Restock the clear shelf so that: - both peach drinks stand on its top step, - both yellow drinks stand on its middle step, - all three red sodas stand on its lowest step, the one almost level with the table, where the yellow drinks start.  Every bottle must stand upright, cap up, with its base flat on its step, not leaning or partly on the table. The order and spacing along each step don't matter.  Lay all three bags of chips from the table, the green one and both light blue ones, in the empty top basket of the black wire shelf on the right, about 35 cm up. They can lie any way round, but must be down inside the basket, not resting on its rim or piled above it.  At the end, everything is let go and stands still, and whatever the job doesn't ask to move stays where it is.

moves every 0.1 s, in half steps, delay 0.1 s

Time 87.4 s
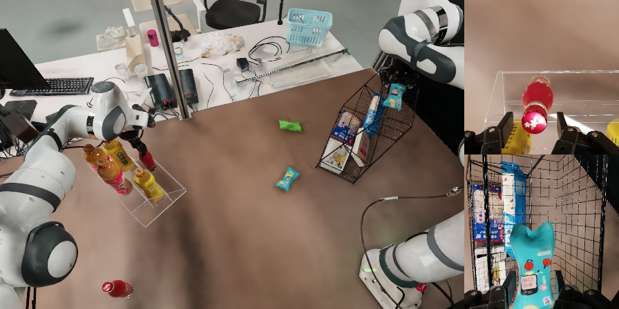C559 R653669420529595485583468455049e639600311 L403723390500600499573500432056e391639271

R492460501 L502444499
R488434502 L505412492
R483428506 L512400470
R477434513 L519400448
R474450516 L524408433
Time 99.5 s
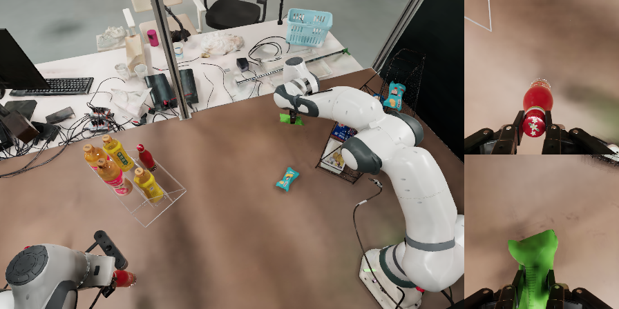C559 R577748456517598498490500401031e606647349 L408713271500600504571503430028e402609154

R566408478492474495490 L552472588489494500490
R571414474489472493490 L553474591490494502490
R560436471491478493490 L539484571490494502490
R559436474493476492490 L535482572491494503490
R561432473492474490490 L534480575493494505490
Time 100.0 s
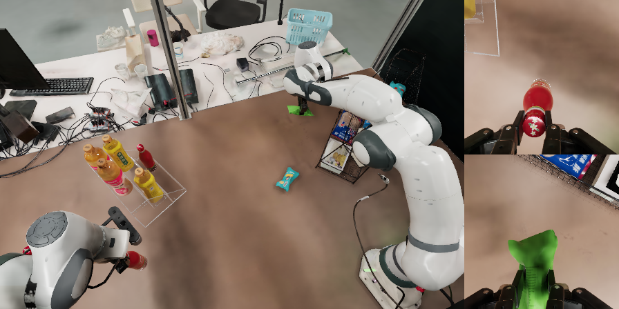C559 R585733456515599497501496400031e610638347 L417707285502600503571501430028e404602169

R565424474492472490490 L535474583493494505490
R557434475492476490490 L528480569494496507490
R561430475493476492490 L528480571494496507490
R563428475492474490490 L530478576494496507490
R569422474492472490490 L534474586494494507490
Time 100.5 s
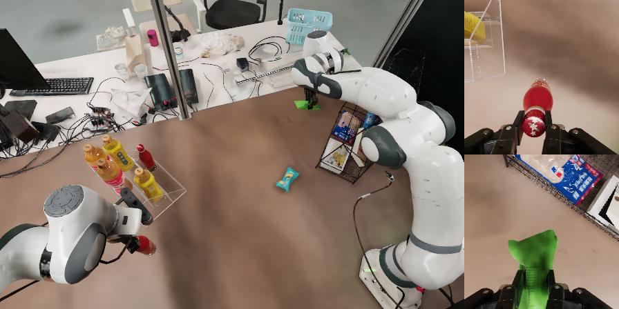C559 R592723455517599496513493401031e614633345 L424702296503600503571500430028e404598181

R559436474493478492490 L526480571494494507490
R559432474493478492490 L528482575493494505490
R561428473492476490490 L529482579493494505490
R568422475491472488490 L534478587494494507490
R556434477494476489490 L527484573494494507490
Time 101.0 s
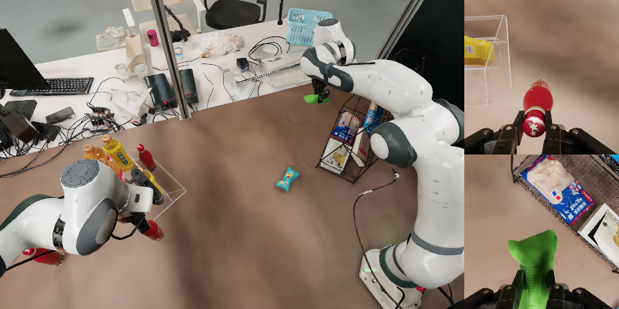C559 R600711454518598494524490404031e617628343 L431696308503600502571499430028e403596193

R556432479494476489490 L528484577494494507490
R561428480494476489490 L530484581496494506490
R565422480492472490490 L533478590496494506490
R558434483494478489490 L526484576496494506490
R558428485494478489490 L525484580496494506490
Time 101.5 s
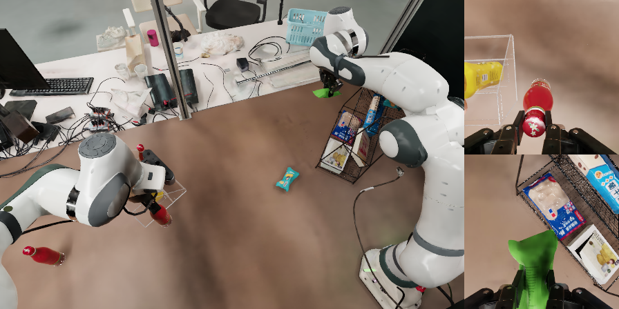C559 R607700453520598494536487408031e620624340 L438690319503600502571499430028e401596206

R561426486494476489490 L526486586496494506490
R565418486493472488490 L531482595496494506490
R555432488496478489490 L525488580496494506490
R559426487496478489490 L522494588496492506490
R563422485493476488490 L516498596498492505490
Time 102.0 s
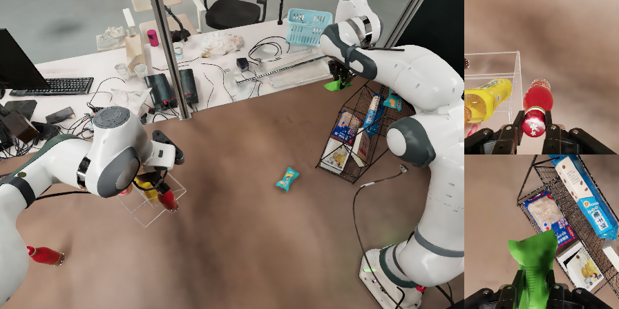C559 R614689452522597494547485413031e623621339 L444685331503600501571499429028e400598219

R567414486493472488490 L517498603498492505490
R572410486493472488490 L506510609498494505490
R574410487493470488490 L495524613496494506490
R575412485493470486490 L484536617496492508490
R559434487493478488490 L483538594496492508490
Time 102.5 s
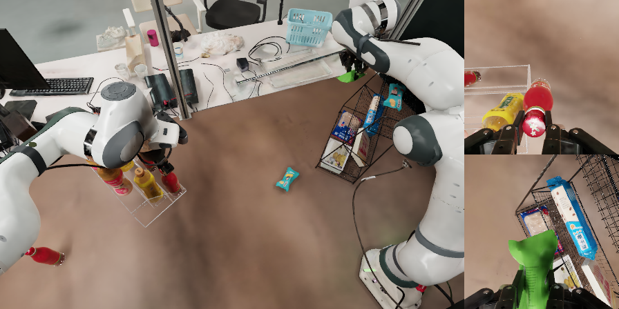C559 R624675452525597495559481421031e626619338 L445682347503600501570499429028e398603234

R561440486493476488490 L472540587500492506490
R568444488493472486490 L458540584504492505490
R578440486493468486490 L444536585508492505490
R567448486495476487490 L452532571509494507490
R572446482495474487490 L445536571505498507490
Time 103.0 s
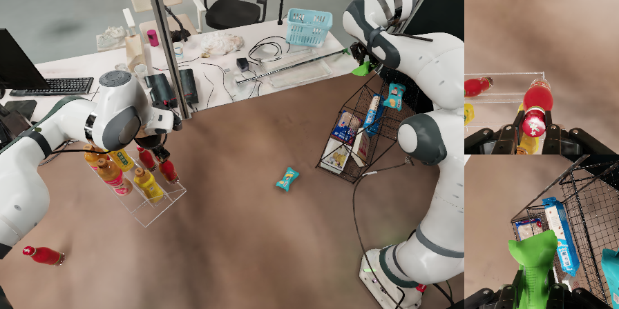C559 R633666452529596497569477432031e628618337 L439686360504600502572498431028e396609245

R578444480494472485490 L439542572499500509490
R584444480492468484490 L432546576495500508490
R594446478493472486490 L433566572495498508490
R600450476493476488490 L440582567495498508490
R602454475494482489490 L447592558495498508490
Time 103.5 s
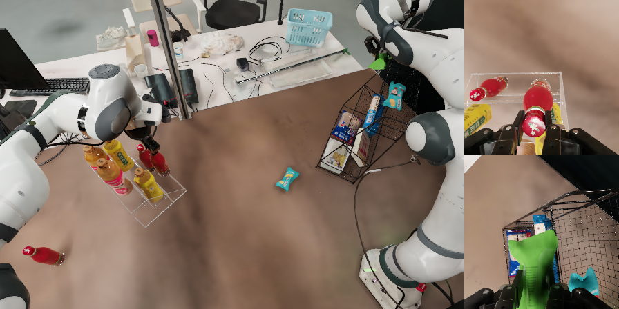C559 R645658451533594500578473443031e631616335 L429689369504600502573499431028e394614251

R576466476497486491490 L465574543495498508490
R566472478497490491490 L469572537498500507490
R556476479497492491490 L472566534499500509490
R553478482498494490490 L471566532502500510490
R551480483499494492490 L471564532502500510490
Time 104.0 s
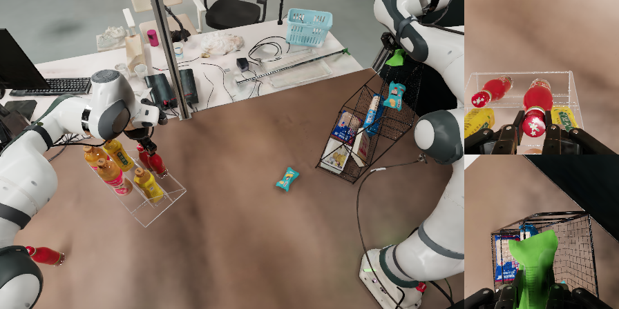C559 R656653450534594500580471447031e635614334 L423699374504600499573496431028e392620258

R549480484499494492490 L475560531503500508490
R542480482497494492490 L478556527503500508490
R538482482497494492490 L480550527503498508490
R534484483497494492490 L481550524501498508490
R534484483497494492490 L482548521502500510490
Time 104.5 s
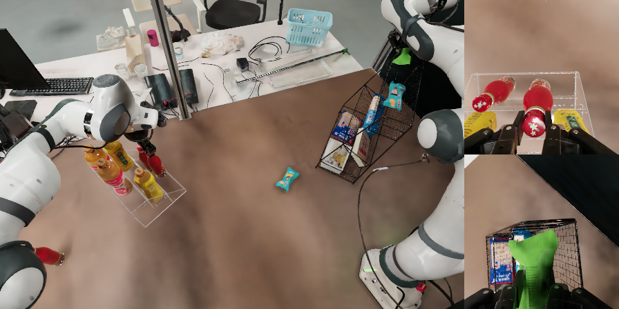C559 R662651450534594500580471447031e636613334 L421705376504600499573496431028e391622260

R534482483497494492490 L484550521502500510490
R532482484497496492490 L485548523503500509490
R529484485497496492490 L486544520503500508490
R522484485497496492490 L485540518503500508490
R520484486497494492490 L487536516501500508490
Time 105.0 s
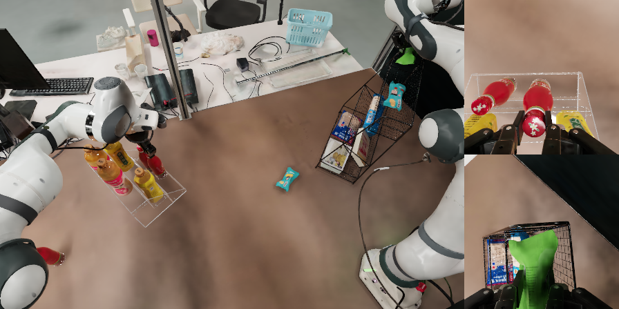C559 R664651449534594500580471448031e637613333 L420707377504600499573496431028e391623261

R519484487497494492490 L487532516501500508490
R519484487499496492490 L488532515501500508490
R519484487499496492490 L488532515501500508490
R519484487499496492490 L488532515501500508490
R519486487499496492490 L488532515501500508490
R519486487499496492490 L488532515501498508490
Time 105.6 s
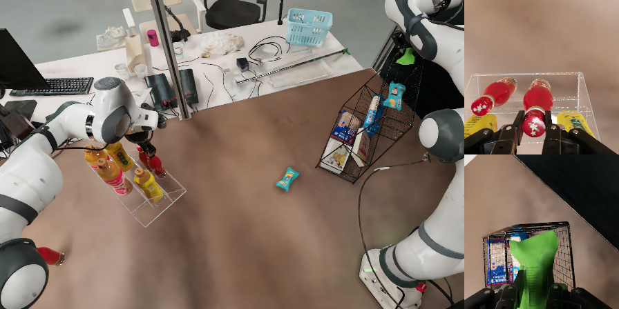C559 R664650449534594500580471448029e637613333 L420708377504600499573497431028e391624261

R519486487499496492490 L490530514501498508490
R519486487499496492490 L496522512502498506490
R519486487497496492490 L500512511
R514490486498496494490 L501506508
R508494488 L500504506
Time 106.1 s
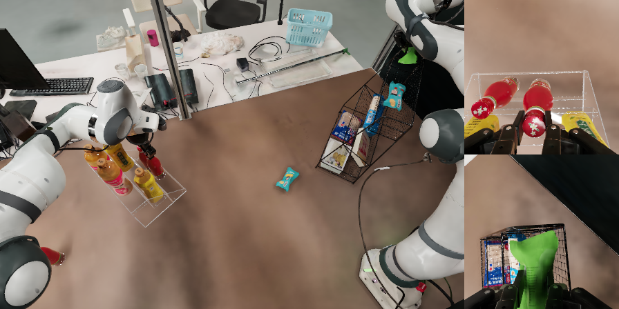C559 R665649449536593501580470448029e637613333 L419711378502600499572498431028e391625262

R507498489 L500504506
R505500492 L500506506
R505500492 L500506506
R505500492 L500506506
R505500492 L500506506
R505500492 L500506506
R505500492 L502506506
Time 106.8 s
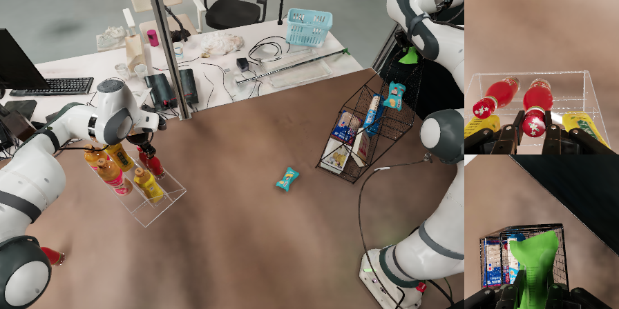C559 R666649449536593501580469448029e637613333 L419711378501600499572498431028e391625262

R505500492 L501506504
R505498492 L501504504
R504498492
R500498496
hold
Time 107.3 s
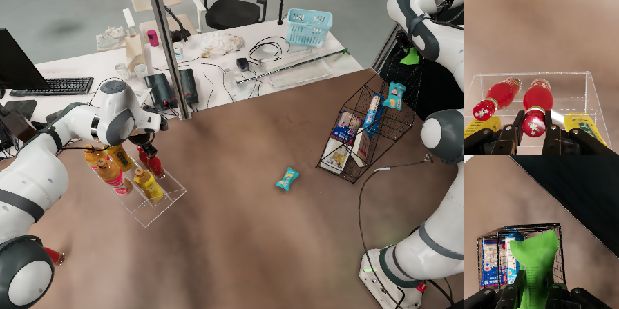C559 R667649448537593500580468449029e637612332 L419712379500600500572500431028e392625262

hold
hold
hold
hold
hold
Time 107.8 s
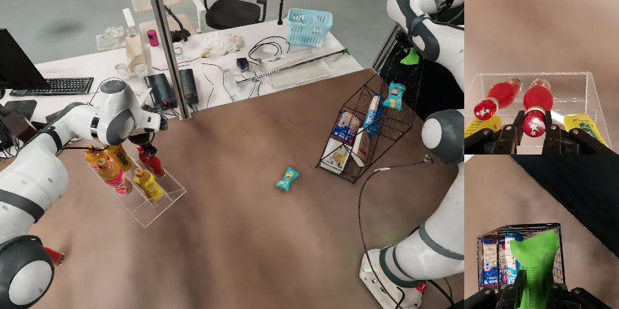C559 R666649448537593500580468449029e637612332 L419712379500600500573500431028e392626262

hold
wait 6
R503510503 L500506500
R507520506 L500512500
R508534505 L501526502
R508544505 L501540502
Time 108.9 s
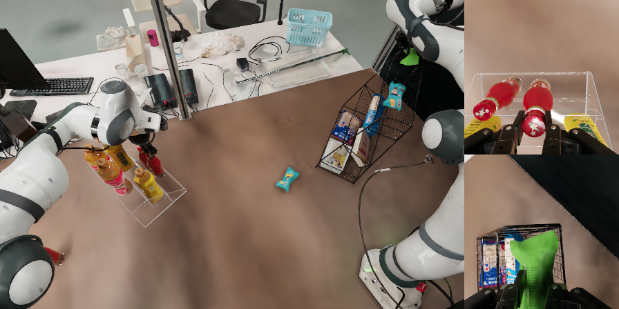C559 R667650448537593500580468450028e637612331 L419712379500600500573500432028e392626263

R507564502 L501546502
R505580496 L502548499
R504578492 L500540496
R502570489 L500530494
R500552487503506501490 L500522494
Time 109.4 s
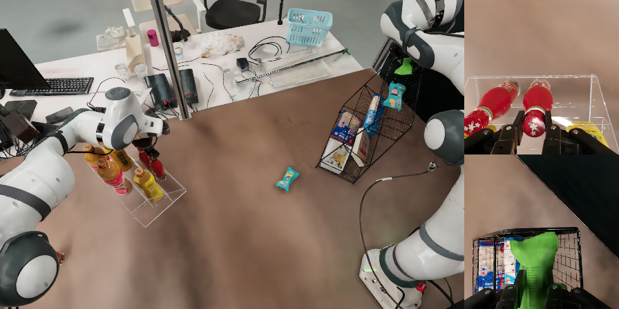C559 R669663450538593500581467452028e638611330 L419720380500600499573499432028e391629265

R498538490503506501490 L499516492
R497524492504506500490 L499516492
R498516494504508500490 L499520492
R498508494504508499515 L499520492501500502529
R498504494502508499515 L499520492500500500529
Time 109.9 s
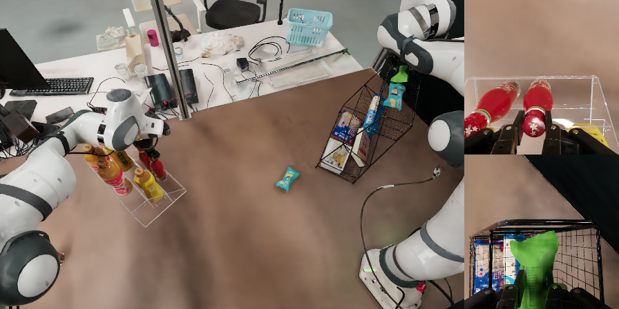C559 R669670449537593501582467453028e638609328 L419721380500600499573499432028e392629265

R497502497502508499515 L497520491500500500529
R497502499503508501508 L497518491500500500522
R499500498503508501500 L499512492500500500510
R500500500503508501500 L499506492
R500500500503508501500 L499504492
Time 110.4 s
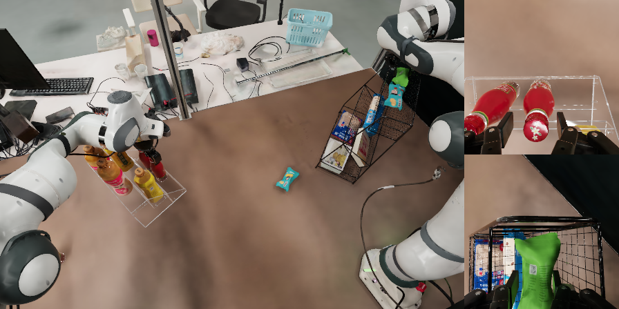C559 R669670448538593500582467453043e638609328 L419723380500600499573499432056e391629265

R500500500503508501500 L499504492
R500500500503508501500 L499504492
R500500500503508501500 L499504492
R500500500503506501500 L499500492
L499498492
R498484501 L498480494
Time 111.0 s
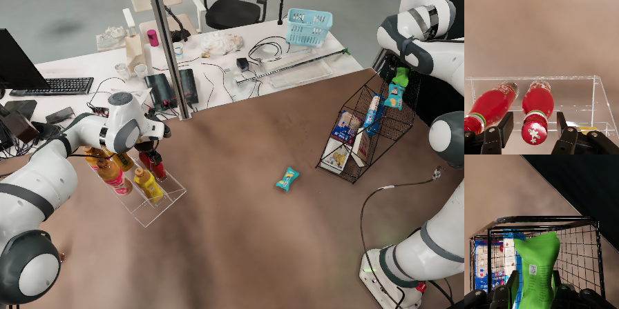C559 R669670448537593500581468451043e638609328 L419724380500600500573499431056e391629265

R496470501 L498466494
R491436503 L498434490
R486406507 L501406485
R472412517500502500500 L512394468
R460430525502498499500 L523392453
